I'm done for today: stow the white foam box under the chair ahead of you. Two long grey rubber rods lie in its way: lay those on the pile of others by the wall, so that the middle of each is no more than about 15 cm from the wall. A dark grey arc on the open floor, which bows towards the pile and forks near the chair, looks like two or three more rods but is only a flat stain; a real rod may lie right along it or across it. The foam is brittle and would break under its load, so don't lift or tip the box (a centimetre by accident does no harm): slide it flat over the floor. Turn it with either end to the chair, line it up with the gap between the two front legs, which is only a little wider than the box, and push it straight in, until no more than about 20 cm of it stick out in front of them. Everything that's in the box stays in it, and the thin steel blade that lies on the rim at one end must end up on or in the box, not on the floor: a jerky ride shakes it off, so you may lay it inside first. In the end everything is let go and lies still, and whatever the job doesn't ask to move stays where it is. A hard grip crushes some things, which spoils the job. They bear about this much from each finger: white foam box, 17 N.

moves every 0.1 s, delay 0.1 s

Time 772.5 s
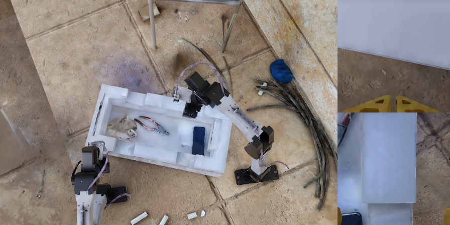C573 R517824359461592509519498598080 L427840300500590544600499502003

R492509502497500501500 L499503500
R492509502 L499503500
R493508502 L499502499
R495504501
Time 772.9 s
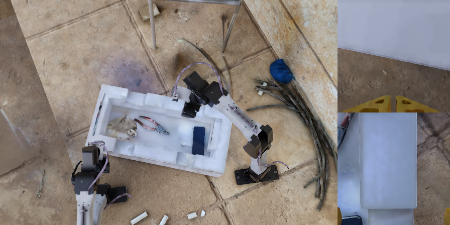C573 R515825359461592508520500598080 L426841300500590544600499503003

R497500501
R498498500
hold
hold
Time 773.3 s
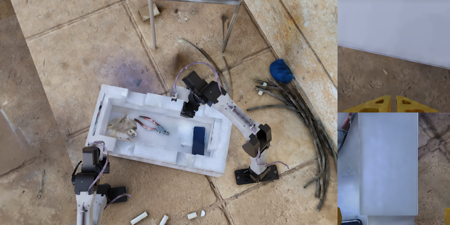C573 R514826360460592507519501598080 L426841300499590544600499503003

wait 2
R500503500 L500500501
R499505500 L501500501
R497513499 L501500503
R496521497 L501501504
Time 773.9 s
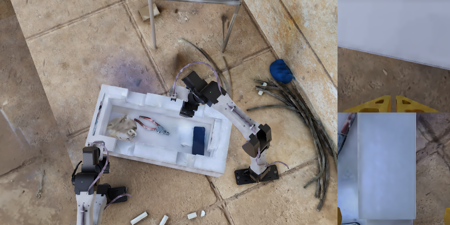C573 R513825360459591508519500598080 L426841300499590544600499503003

R496532495498500497500 L501501506
R496537494497500496500 L502502507
R497537493497500496500 L502502508
R498536494497500495500 L502501508
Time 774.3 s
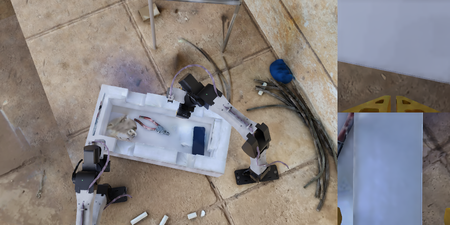C573 R509832360457590509518499598080 L427841302500589545600499502003

R500532492497501495500 L501500509
R502528491497502495500 L501499511
R505522492498503495500 L500498513500500501500
R508517493498504495500 L499497515500502500500
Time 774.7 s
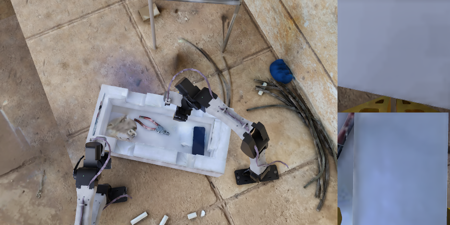C573 R506838358457590507518500598080 L428842305500590543600499502003

R511513496499506496500 L497496518501503500500
R512510497499506496500 L497495522502505500500
R514507496499507497500 L497494526503507500500
R515504495499508498500 L498492529504508500500
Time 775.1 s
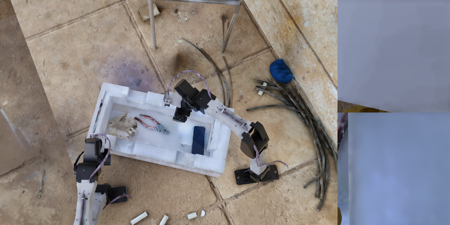C573 R507841359459591510523500597080 L426843309499591542600501501003

R516502494498509498500 L499491533504510499500
R517499493497510499500 L499490536505511498500
R517498492497511500500 L500489540506512498500
R517497492497512500500 L502488543507513498500
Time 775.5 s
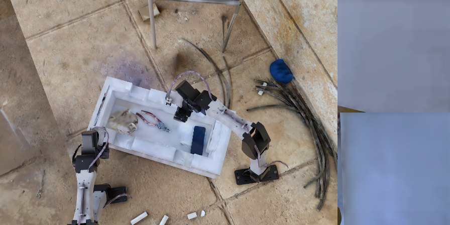C573 R510843360462591515531498595081 L424845317501591542600502495002

R517497491497512500500 L504487546506513497500
R516497490497513501500 L506486548507514496500
R516497489497513502500 L507486550507514496500
R515497488496513502500 L509487549508514496500
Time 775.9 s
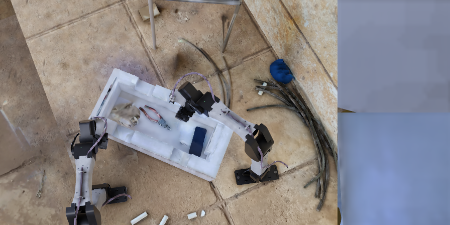C573 R514843361466592521544496590081 L423845328504591542599502485002

R515496488496513502500 L511486550508514495500
R515497488496513502500 L513486549508515495500
R514498487496513502500 L515486550509515494500
R514498487497513502500 L517486550510515494500
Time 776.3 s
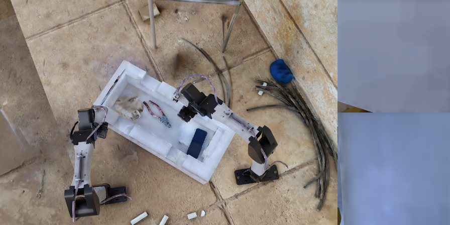C573 R518842361469592525556496583081 L423845341509589544597502476002

R514499486497513502500 L519487549510515493500
R514498486497513502500 L521487548510515493500
R513497486497513502500 L524489548510515493500
R513497486498513502500 L527489547510515493500
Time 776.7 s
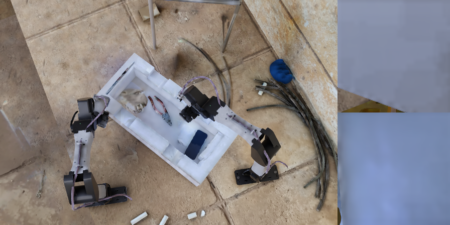C573 R522842361473592529567497574081 L424845355515586549595502467002

R512497485498512502500 L530489546510515492500
R512498484498512502500 L532491544509516492500
R511499484498512502500 L534492543508516492500
R512500483498513502500 L535493542508516492500
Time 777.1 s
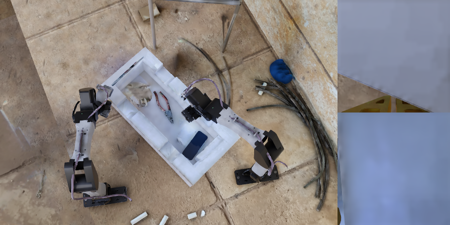C573 R526842360477591533577497564081 L428844368522581554591502460002

R511500482498513502500 L538493541508516491500
R511499482498513502500 L540494539508516491500
R510499482498513502500 L542495537508516491500
R510499482498512502500 L545495536508516491500
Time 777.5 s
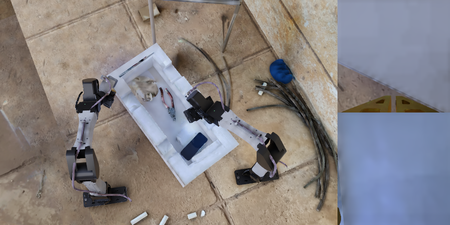C573 R530842359482591537585496552081 L433843380529576558588502453002

R510499482498512502500 L547495535507517491500
R510499482498512502500 L549496533506517491500
R510500481498513502500 L551495531506517491500
R509500482499513502500 L552494530507517490500
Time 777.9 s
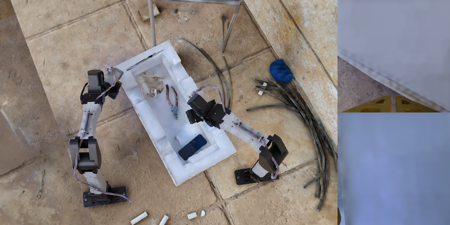C573 R533841357487591539592496540081 L439844392536571560584502446002

R509500482499513502500 L555495528507517490500
R509501482498513502500 L556497526506517490500
R510500483499513502500 L557499523505516490500
R509499483500514503500 L558500521504516490500
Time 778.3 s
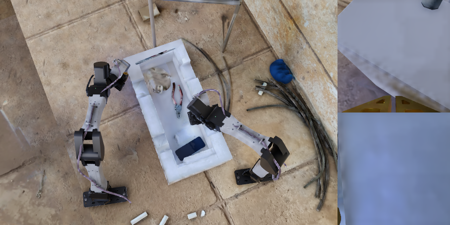C573 R536841353492591540596496527081 L448842402545564562580503439002

R509500483500514503500 L560500519504516490500
R509500483499514503500 L561501518503516490500
R509499485500514502500 L561501515503516489500
R508500485500513502500 L560502512502515490500
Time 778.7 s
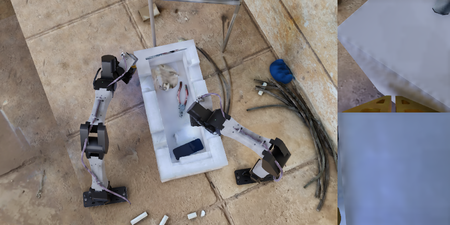C573 R539841350498591541599496514081 L458842411552558562575504434002

R505499488500509502500 L551504504501514491500
R505499489500508503500 L548505501500513492500
R505499490500507502500 L547506500500513493500
R505499489500507502500 L548506500500513493500
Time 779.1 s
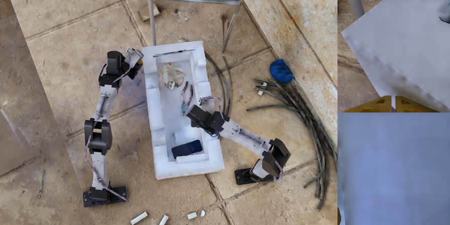C573 R540841348502591541600496504081 L465841417558553562572503430001

R504499491500505502500 L543506497499512494500
R504499491501505502500 L541506495499512494500
R503499492501504502500 L540507495499512494500
R503499491500504501500 L540508494499511495500
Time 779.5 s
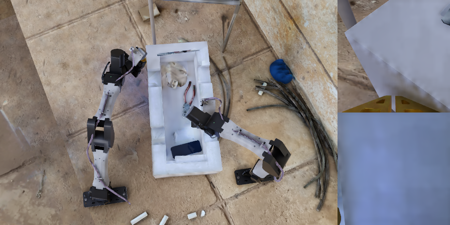C573 R541841347504591541600497498081 L469841419561551561570503429001

R503499492500503501500 L540508494499511495500
R503499492500503501500 L538508493499511495500
R503499493500503501500 L538508494499511495500
R502499493500503502500 L537509493499511496500
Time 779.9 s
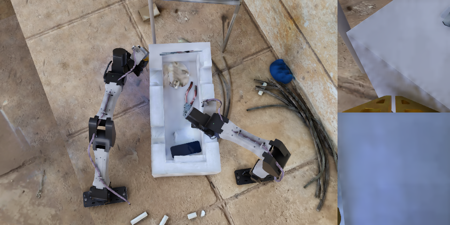C573 R541841346505591541600497495081 L472840420562549561569502428001

R502499494 L535508492499511496500
R502499495 L533509491498510496500
R501499495 L532509491498510497500
R501499495 L532509491498510497500
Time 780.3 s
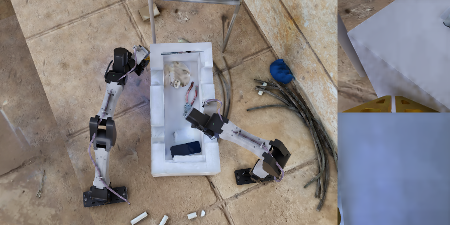C573 R542841345505591541600497493081 L473840421563548561568502427001

R502499496 L530509490498510497500
R502499497 L529509490498509497500
L526509490498508497500
L524509490497508497500
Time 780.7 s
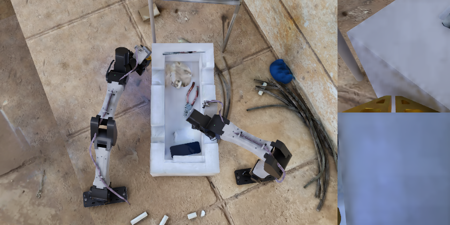C573 R542841344504591540600499493081 L475840421565547560567502426001

L521509491497507498500
L518509491498506498500
R500500502 L515507491498505499500
R499500502 L513508491498505499500
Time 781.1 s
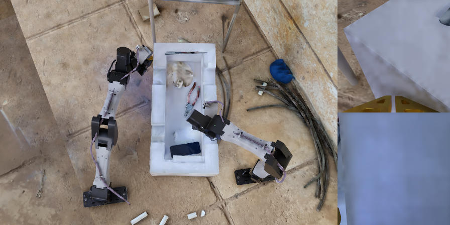C573 R542841343504592540600499493081 L477841421567546558566501424001

R500500502 L513507492498505499500
R500500502 L513507492498505499500
L513507492498505499500
L513507492498505499500
L513507492498505499500
L513507492498505499500
L513507492498505499500
L513507492498504499500
L513507492498504499500
L514507491498505499500
L515507492498505499500
L518507492498504499500
L522506492498504499500
L525506492498504500500
R501500500 L528506492498504500500
L527505491498505500500
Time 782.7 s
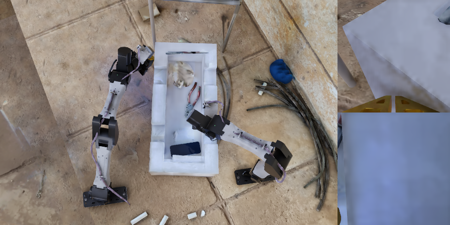C573 R542841344505591541600498493081 L479841421567546558565501424001

L525505491498504500500
R500498499 L519505491498504499500
R501498499 L515505490498504499500
R503494498 L507504488498505499500
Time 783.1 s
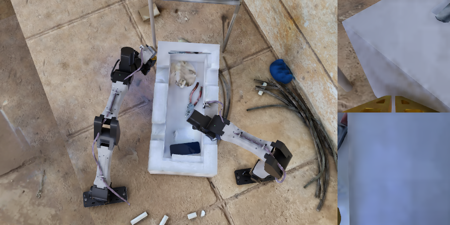C573 R543841344505591541600497493081 L481841421567546558565501424001

R505490497 L500503487498505499500
R506480493 L490500485498504499500
R507470491 L478495485
R504462487501500501504 L468478486504497500500
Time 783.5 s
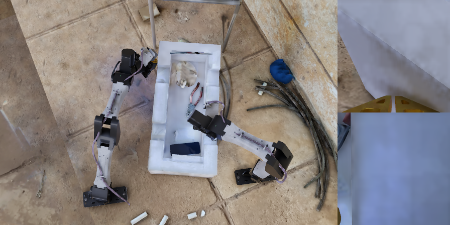C573 R543839343505591540600498493081 L483846418571548552561495421001

R500459484 L457458491509491499500
R497465478501500502500 L451440493513484498500
R499477485 L452439502512483499500
R500482482501503501500 L447438502511478498500
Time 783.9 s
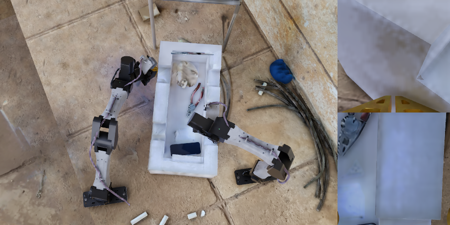C573 R542829338502591541600500497084 L483846409574545550559494419001

R498487474500503501500 L442442501512473498500
R497489479501502502500 L444454503508475499500
R496491477501503503500 L442450503508472498500
R496492472501503503500 L440446501510470497500
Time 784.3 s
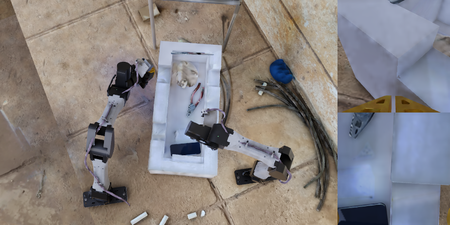C573 R538827330499592540600502498084 L480837404570539560566496425001

R499493477501503502500 L444452502509473498500
R498493476501503503500 L443447501510472497500
R497493472501503503505 L444448499510471496500
R494494464501502503505 L443449495510470496500
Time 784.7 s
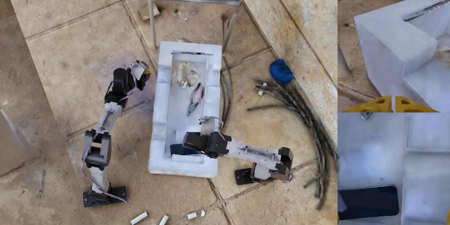C573 R534826321494592539600506500086 L475830401562534570575497434001

R493494464502503503500 L446451499509473496500
R492493466502504504500 L448457502508475497500
R491494467502505504500 L451465506507478499500
R490497467502505503500 L454471507506481500500
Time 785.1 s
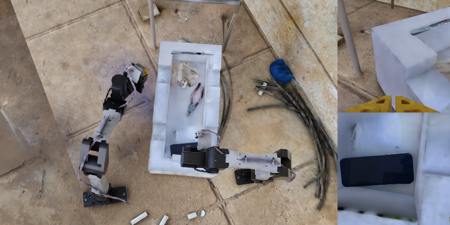C573 R530825307487592538599512504089 L472823397555529578582496443001

R490500467502504502500 L456472508507483500500
R490500468502504502500 L457472507507484500500
R490499468503504502500 L457471507507485500500
R489499468503504502500 L458471507507485500500
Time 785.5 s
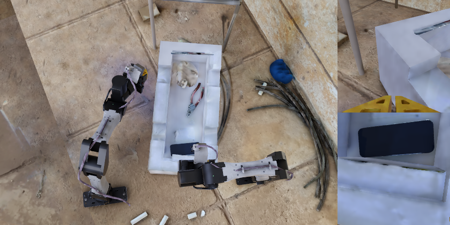C573 R524825293481591537598518505089 L471824397553529579584496445001

R488501470503504501505 L463472507507486500500
R489502472503504501505 L470479506505489500500
R489509479504505498500 L482491503502493500500
R489515484505506496500 L492500502500497500500
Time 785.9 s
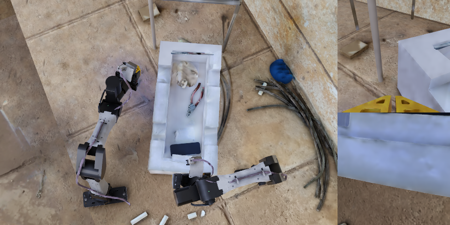C573 R519825280477591536597522506093 L463816398545524586589499454001

R489525494505508491500 L498503501
R490530501505508489500
R495522505505506490500
R498520508504506491500
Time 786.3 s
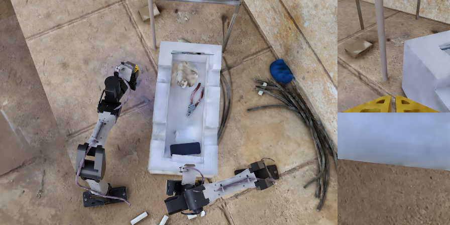C573 R514834276485591538599515502093 L462816399543524587590499456001

R499517510503506491500
R499518511503506491500
R501516512503505491500
R503512512502505492500
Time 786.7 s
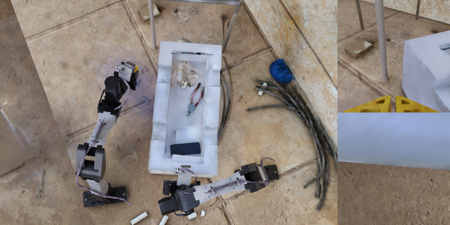C573 R512839276492591540600509500093 L462816399543524587590499456001

R504509512502504493500
R505509513502504493500
R505510512502504493500
R505510512502504493500
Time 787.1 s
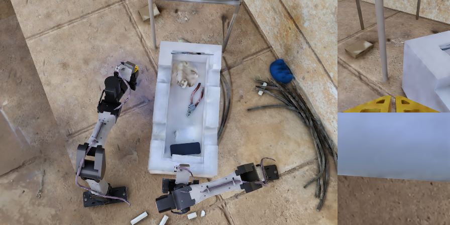C573 R511842278495591541600506497093 L462816399543524587590499456001

R506510512502503493500
R506509513502503493500
R506507512502503493500
R506507510502502493500
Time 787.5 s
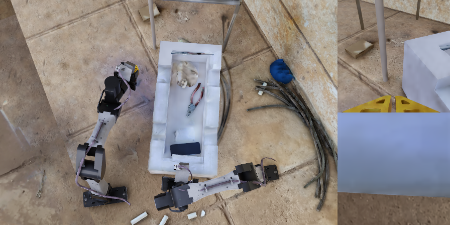C573 R511843279498591540600504495093 L462816399543524587590499456001

R506506508502501494500
R506504507502501495500
R506504507502501495500
R507504507502501495500
R506504507502501495500
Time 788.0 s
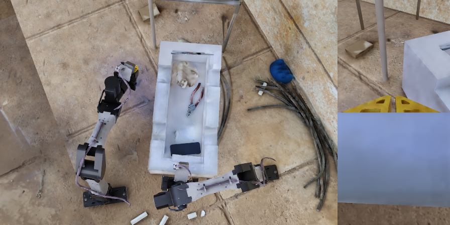C573 R511844280500591541600503494093 L462816399543524587590499456001

R504503505502501496500
R502501503
hold
R498497500
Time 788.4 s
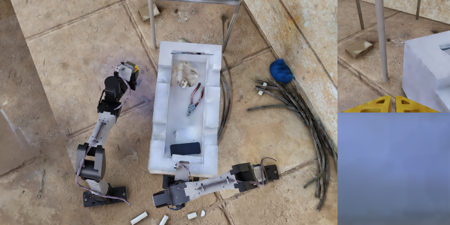C573 R513846281505591542600498494093 L462816399543524587590499456001

R498497501
R499498501
hold
hold
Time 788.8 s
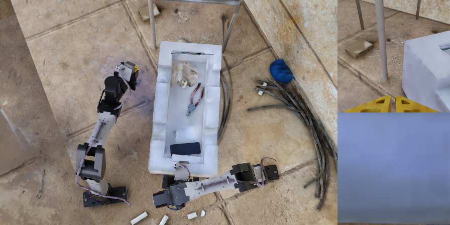C573 R512845281504591542600499494093 L462816399543524587590499456001

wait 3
R500500501
R500500502
R501500505
R501500508
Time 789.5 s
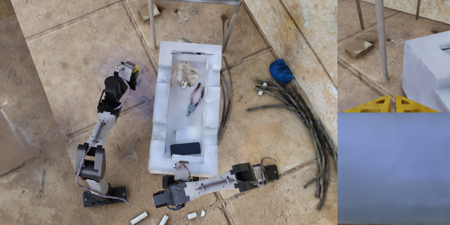C573 R512845282504590542600499493093 L462816399543524587590499456001

R502501514501500500500
R503501519502499500500
R505501525503499500500
R508500534505499499500
